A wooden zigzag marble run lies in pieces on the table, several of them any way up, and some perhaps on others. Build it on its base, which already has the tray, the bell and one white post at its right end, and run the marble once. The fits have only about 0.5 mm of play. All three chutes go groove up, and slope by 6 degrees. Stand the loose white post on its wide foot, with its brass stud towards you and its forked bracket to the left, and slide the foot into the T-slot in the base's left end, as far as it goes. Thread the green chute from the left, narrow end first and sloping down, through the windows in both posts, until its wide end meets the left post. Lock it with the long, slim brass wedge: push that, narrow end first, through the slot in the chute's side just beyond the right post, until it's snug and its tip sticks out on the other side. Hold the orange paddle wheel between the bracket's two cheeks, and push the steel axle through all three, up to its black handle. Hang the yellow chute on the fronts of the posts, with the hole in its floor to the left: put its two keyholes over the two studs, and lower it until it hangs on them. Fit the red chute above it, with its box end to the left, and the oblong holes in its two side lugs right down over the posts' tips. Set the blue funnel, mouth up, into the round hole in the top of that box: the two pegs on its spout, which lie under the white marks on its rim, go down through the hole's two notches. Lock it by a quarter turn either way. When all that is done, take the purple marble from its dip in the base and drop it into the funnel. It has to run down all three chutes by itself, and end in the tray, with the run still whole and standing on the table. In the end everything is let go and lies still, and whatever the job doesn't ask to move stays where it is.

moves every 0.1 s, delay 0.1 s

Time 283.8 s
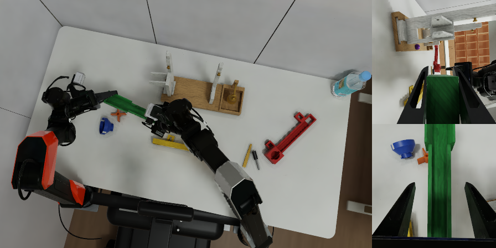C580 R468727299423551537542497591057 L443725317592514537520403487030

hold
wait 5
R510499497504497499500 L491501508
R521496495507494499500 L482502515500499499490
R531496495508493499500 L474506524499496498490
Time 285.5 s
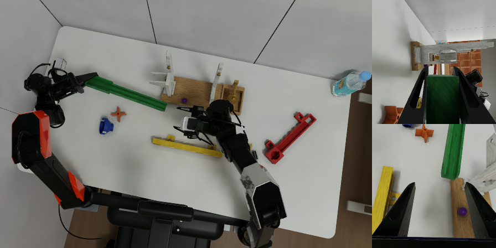C580 R493729295414541530518469593057 L424730336589509545514401493030

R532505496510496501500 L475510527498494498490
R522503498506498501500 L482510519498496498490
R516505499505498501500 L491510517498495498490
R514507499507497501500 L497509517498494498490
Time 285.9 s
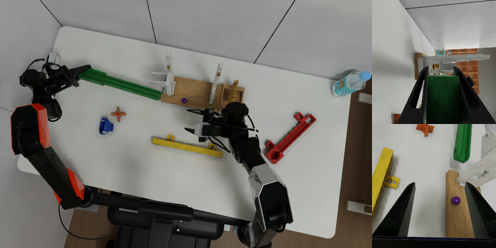C580 R502731294412536530513459590057 L417733344586508551512401496030

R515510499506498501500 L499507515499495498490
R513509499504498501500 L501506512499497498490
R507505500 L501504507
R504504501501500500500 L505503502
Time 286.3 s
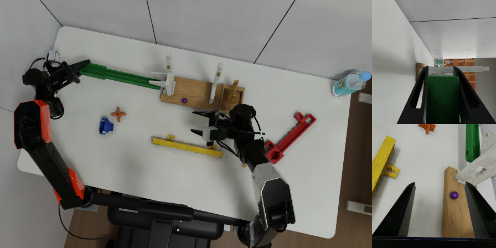C580 R507734294410533530512453588057 L417735349583507555510401497030

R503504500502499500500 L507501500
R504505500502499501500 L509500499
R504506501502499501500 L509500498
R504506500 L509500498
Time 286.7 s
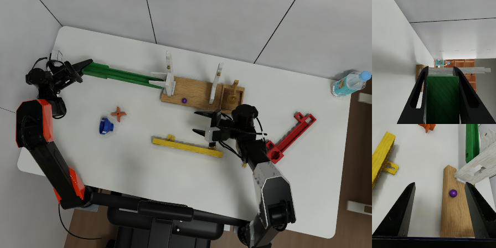C580 R508735294410531529511450586057 L419735349583507556510401497030

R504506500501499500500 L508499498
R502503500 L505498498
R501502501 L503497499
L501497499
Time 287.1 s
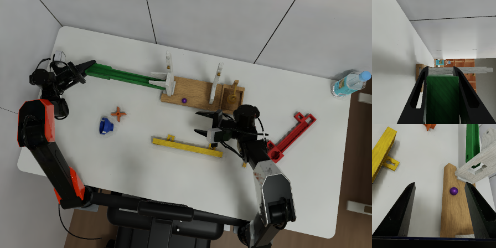C580 R509736294409531529510449585057 L421736348583507555510401497030

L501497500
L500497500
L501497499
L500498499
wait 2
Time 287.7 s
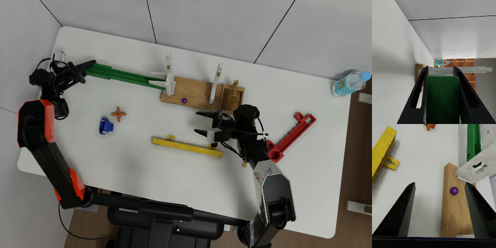C580 R509736294409531529510449586057 L421735348583507555510401497030

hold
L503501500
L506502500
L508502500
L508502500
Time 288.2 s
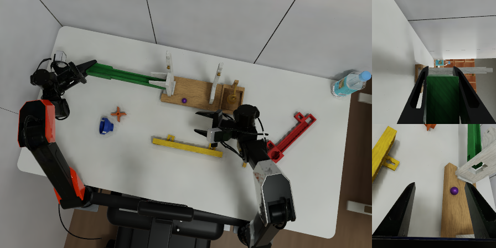C580 R509736294409531529510449586057 L423735348583507556510401497030

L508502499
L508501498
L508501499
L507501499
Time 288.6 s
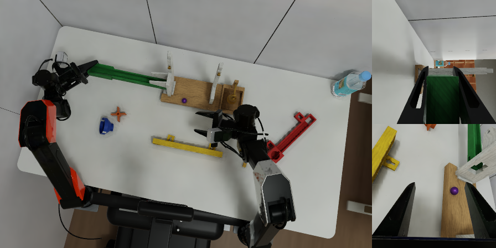C580 R509736294409531529510449586057 L423736348582507557510401497030

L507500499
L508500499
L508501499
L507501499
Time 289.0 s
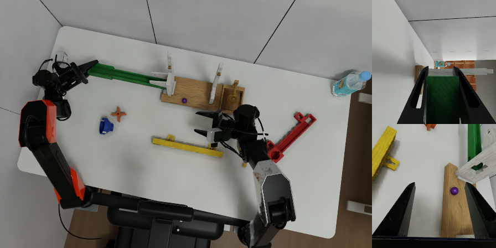C580 R509736294409531529510449586057 L423736348582507557510401497030

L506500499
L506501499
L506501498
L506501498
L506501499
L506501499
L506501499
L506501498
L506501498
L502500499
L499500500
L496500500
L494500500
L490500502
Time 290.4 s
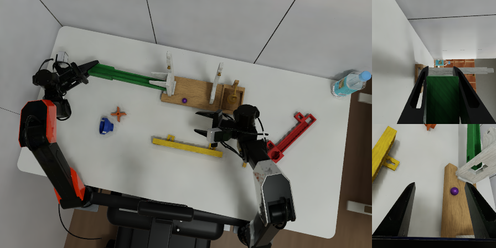C580 R509736294409531529510449586057 L424735348583507556510401497030

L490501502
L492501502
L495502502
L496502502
